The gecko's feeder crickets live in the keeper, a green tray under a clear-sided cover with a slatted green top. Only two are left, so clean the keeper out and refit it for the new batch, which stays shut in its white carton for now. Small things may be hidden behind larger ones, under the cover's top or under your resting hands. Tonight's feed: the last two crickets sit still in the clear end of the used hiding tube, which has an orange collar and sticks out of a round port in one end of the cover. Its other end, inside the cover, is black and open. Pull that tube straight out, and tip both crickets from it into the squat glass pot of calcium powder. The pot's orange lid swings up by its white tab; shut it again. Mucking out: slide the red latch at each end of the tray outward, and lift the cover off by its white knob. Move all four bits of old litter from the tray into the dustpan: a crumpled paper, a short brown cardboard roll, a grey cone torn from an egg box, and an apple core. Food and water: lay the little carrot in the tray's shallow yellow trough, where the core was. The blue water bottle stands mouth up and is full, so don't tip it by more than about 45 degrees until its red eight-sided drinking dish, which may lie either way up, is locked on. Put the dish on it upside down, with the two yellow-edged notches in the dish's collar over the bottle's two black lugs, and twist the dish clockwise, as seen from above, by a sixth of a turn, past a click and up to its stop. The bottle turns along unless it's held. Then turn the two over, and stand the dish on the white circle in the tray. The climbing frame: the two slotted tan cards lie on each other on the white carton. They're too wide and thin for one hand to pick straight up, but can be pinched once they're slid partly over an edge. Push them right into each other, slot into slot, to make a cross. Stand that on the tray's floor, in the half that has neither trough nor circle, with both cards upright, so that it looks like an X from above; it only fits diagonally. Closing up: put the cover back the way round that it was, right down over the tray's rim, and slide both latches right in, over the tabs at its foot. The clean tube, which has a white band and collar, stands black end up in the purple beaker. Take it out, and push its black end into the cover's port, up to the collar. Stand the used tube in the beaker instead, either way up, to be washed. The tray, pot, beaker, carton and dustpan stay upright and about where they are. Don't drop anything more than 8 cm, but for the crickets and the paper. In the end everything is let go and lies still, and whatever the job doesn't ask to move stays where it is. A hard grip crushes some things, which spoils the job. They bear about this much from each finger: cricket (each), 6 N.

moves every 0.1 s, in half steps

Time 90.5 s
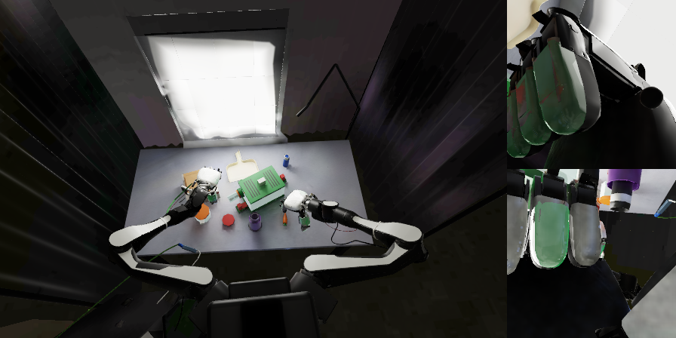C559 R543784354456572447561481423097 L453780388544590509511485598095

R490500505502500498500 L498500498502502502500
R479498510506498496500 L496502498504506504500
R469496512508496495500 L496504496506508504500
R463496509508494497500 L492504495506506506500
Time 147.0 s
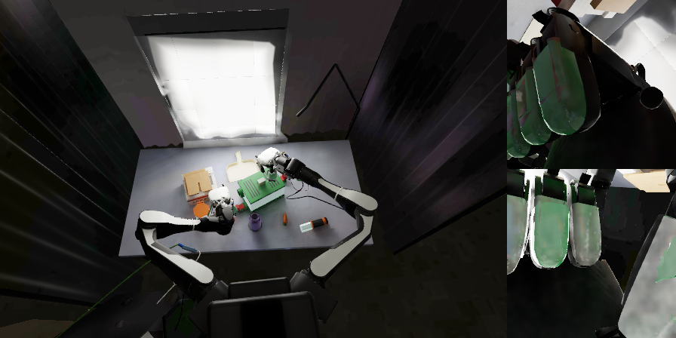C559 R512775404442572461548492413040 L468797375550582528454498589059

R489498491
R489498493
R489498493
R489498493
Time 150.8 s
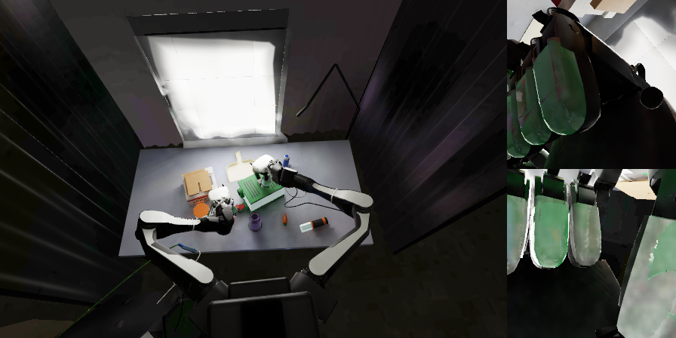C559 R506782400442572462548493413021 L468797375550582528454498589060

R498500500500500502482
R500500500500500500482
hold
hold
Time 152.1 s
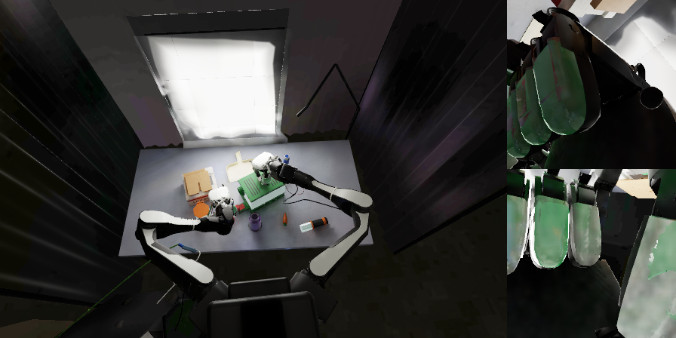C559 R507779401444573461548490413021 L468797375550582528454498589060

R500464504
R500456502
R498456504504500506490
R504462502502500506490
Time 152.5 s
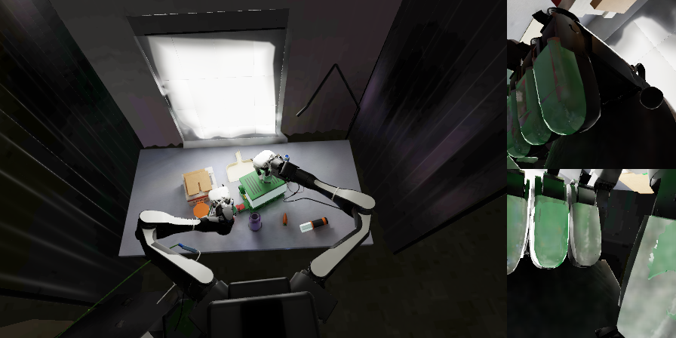C559 R508774401444573461548490413021 L468797375550582528454498589060

R514468503
R522470504
R524468504504502504490
R516472505504502504490
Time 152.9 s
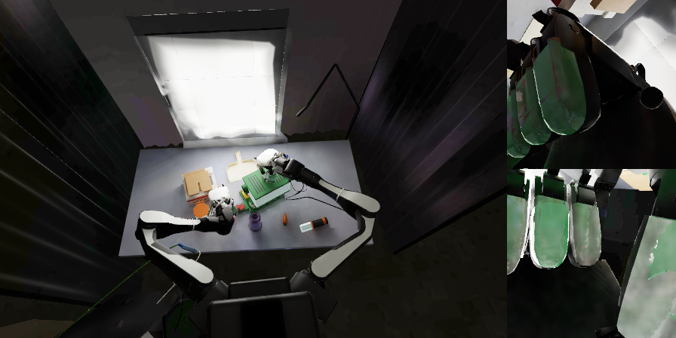C559 R512771400444573461548490413021 L468797375550582528454498589060

R516478503504502506490
R520484504502502506490
R524486502
R528484506504502504490
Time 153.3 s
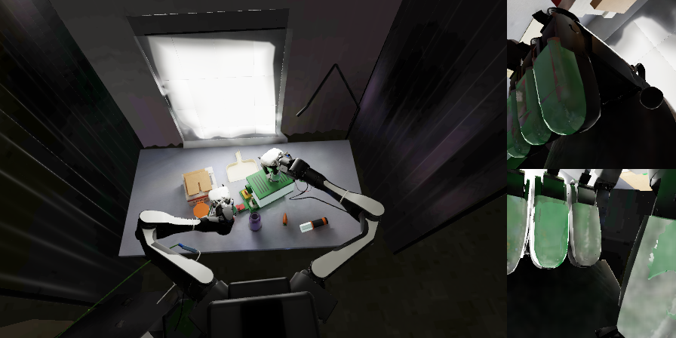C559 R517770400444573461548489413021 L468797375550582528454498589060

R528484506504502504490
R526484504504502506490
R526484504504502506490
R526486504504502506490
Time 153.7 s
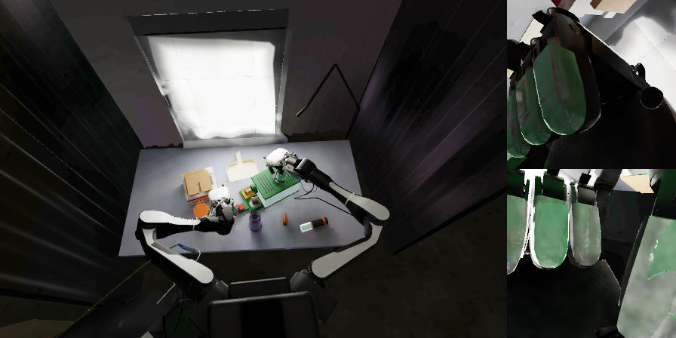C559 R523770400444573461547490413021 L468797375550582528454498589060

R526488504504502506490
R526490504502502506490
R526492504502502506490
R526494504502504506490
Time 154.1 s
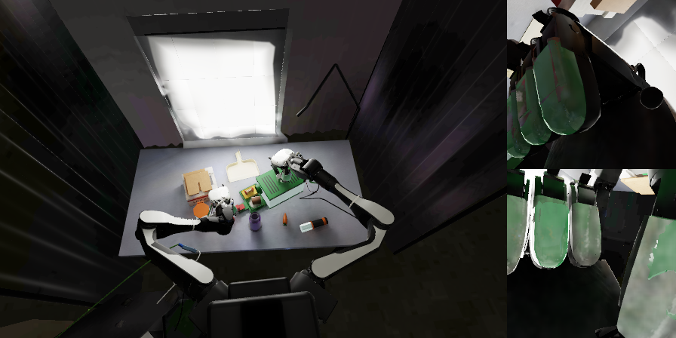C559 R529770399444573461548489413021 L468797375550582528454498589060

R528494504504504504490
R530494504504504504490
R528494504502502504490
R524494504502502506490
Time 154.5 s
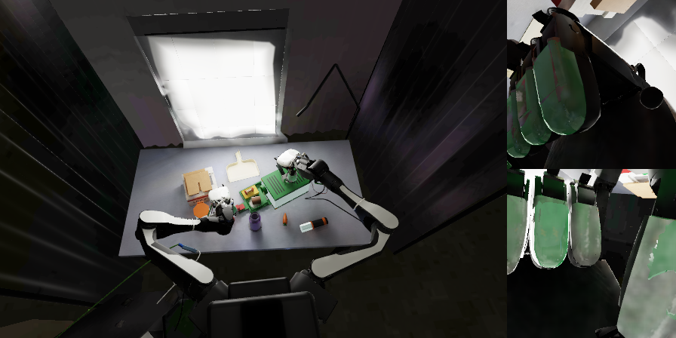C559 R534770398444573461547489413021 L468797375550582528454498589060

R524496506502504506490
R528496506504506506490
R531498508504506504490
R532498506502504504490
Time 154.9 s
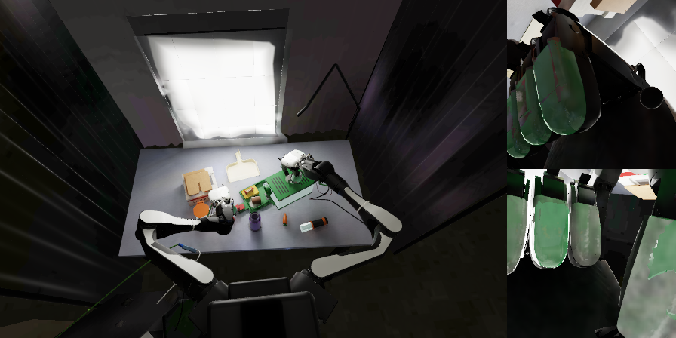C559 R540771398443573461547490412021 L468797375550582528454498589060

R530498506502504504490
R530498506502506506490
R527498508504506504490
R527498508502506504490
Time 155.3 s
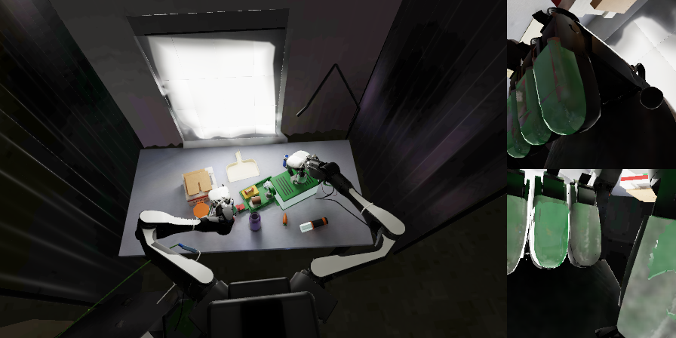C559 R545772398443573462546489412021 L468797375550582528454498589060

R527500510504504504490
R529500510502506506490
R531502510502508504490
R533502511502508504490
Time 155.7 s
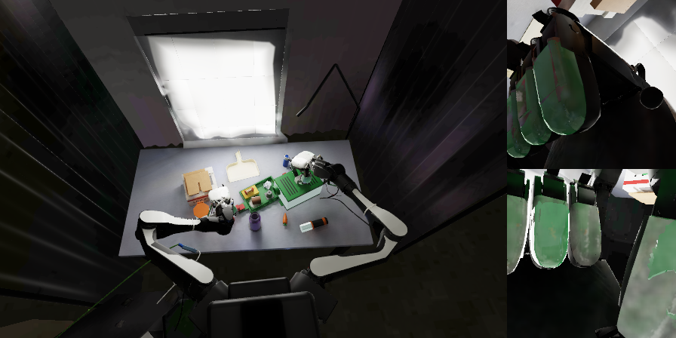C559 R550774398442572462545490411021 L468797375550582528454498589060

R531502510502506504490
R531502510502506504490
R521500510502506504490
R523500510502508504490
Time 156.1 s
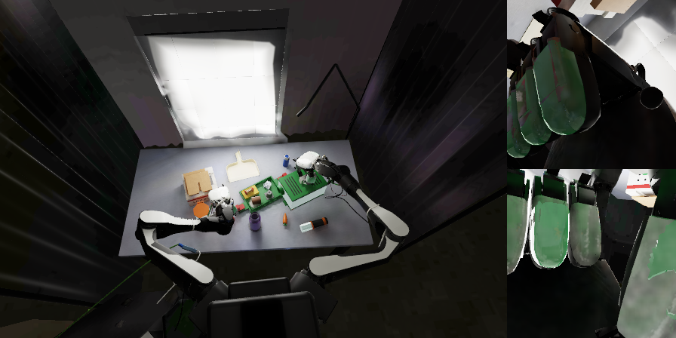C559 R555775399442572463544490411021 L468797375550582528454498589060

R525502512502508504490
R529504512502508504490
R533504515502508502490
R533504515502508502490
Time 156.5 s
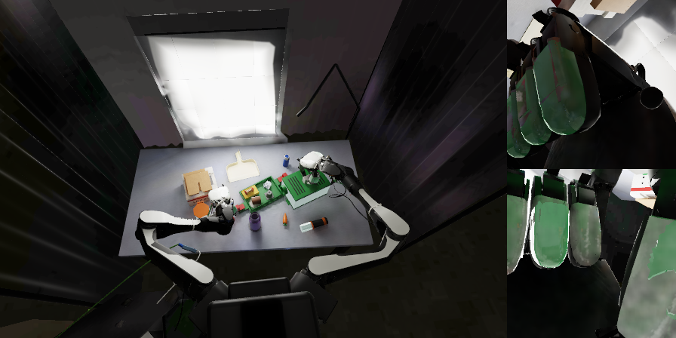C559 R559777400441572464543490410021 L468797375550582528454498589060

R533504513502508502490
R529502510500508504490
R529504512500508504490
R529508514500508502490
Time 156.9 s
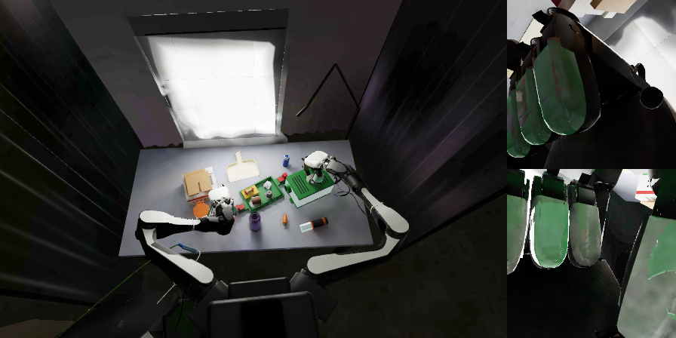C559 R565778402440572466541491409021 L468797375550582528454498589060

R529510514498508502490
R529510514500508502490
R527510514500508504490
R527512512498508504490
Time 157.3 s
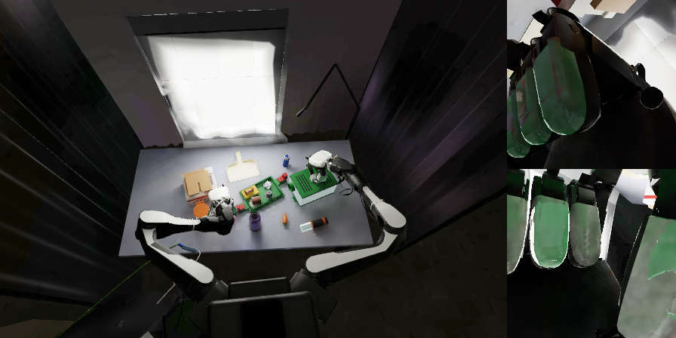C559 R570781405439572468539492408021 L468797375550582528454498589060

R525514512500506502490
R523514512
R515510507498506504490
R510512505498506504490
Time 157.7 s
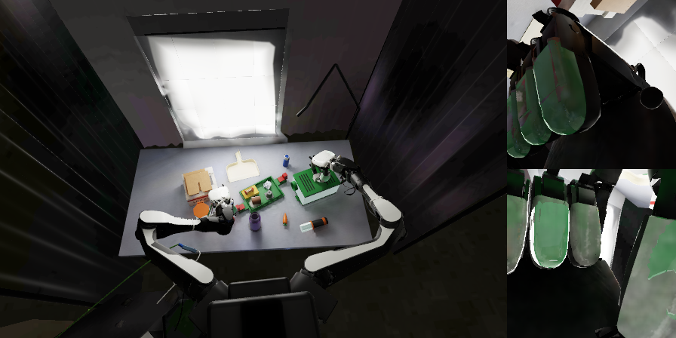C559 R574783407438573470536492407021 L468797375550582528454498589060

R506514504
R504516502
R502510500
R500502500500502502522
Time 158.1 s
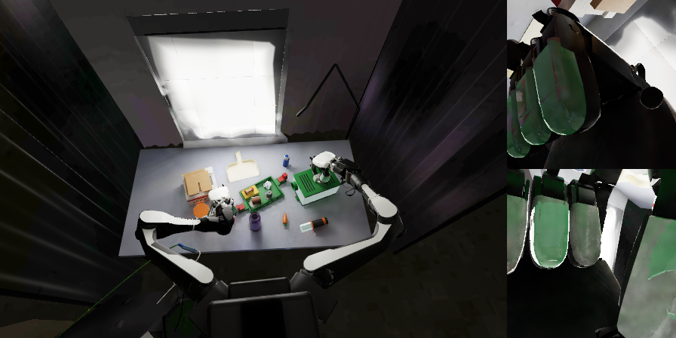C559 R574786407437572470535493407021 L468797375550582528454498589060

R500500500500500500522
R500498500500500502518
R502500500500500500511
R500500500500500500508
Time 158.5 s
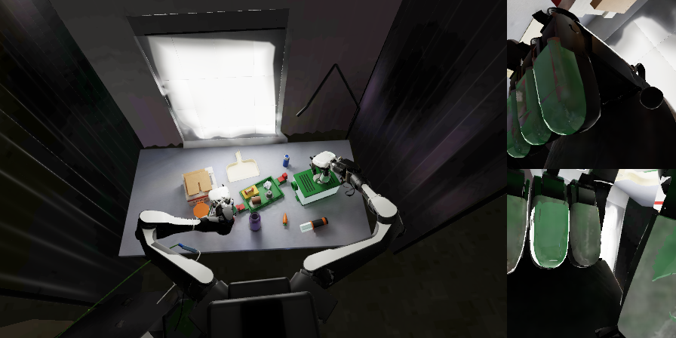C559 R574786407436571471535493407031 L468797375550582528454498589060

R500500500500500500506
R500500500500500500505
R500500500500500500505
R500500500500500500505
R500500500500500500505
R500500500500500500505
R500488502
R498476502
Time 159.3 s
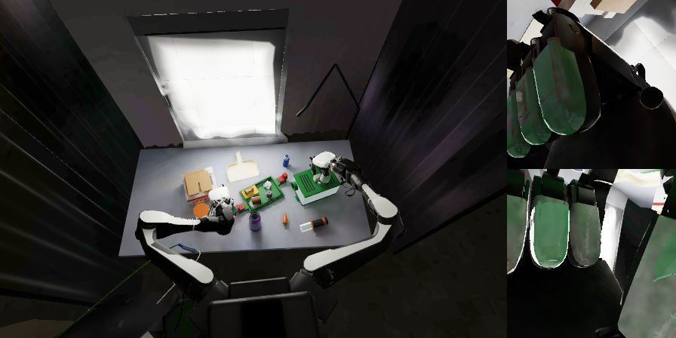C559 R574785407437571470535491407034 L468797375550582528454498589060

R500468506
R505466508
R505464508
R506472506
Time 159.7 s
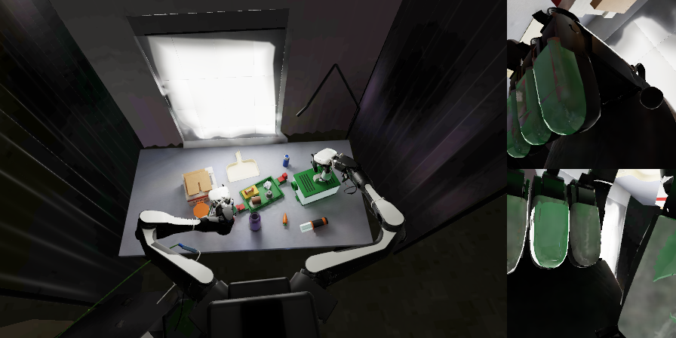C559 R575780408437572470534492406034 L468797375550582528454498589060

R504482506
R500492502
hold
hold
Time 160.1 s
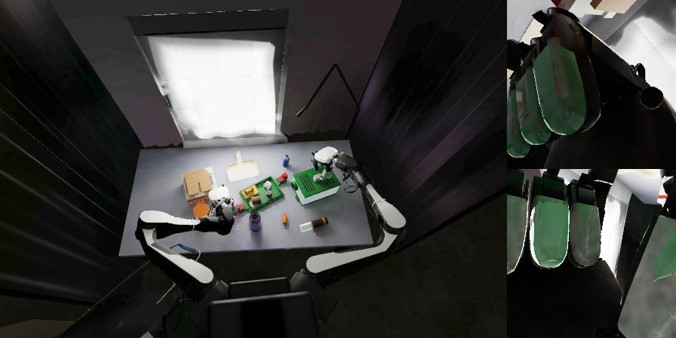C559 R575778408437572471534493406034 L468797375551582528454498589060

hold
hold
L525504514502512502500
L552508528504522502500
L564508533504524500500
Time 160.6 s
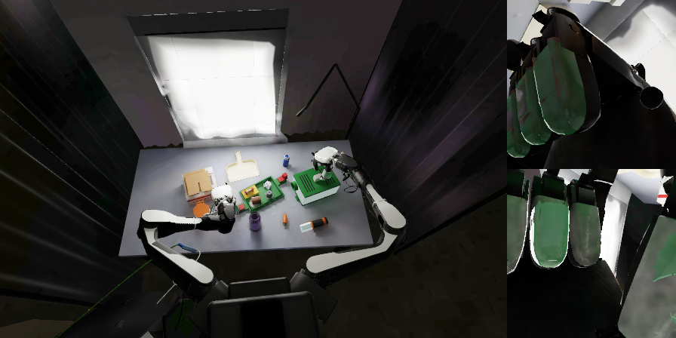C559 R575778408437572471535493406034 L472798378551582525461496592060

L574508530502528500496
L578508530502530500500
L568504527502526498500
L568504525502528500500
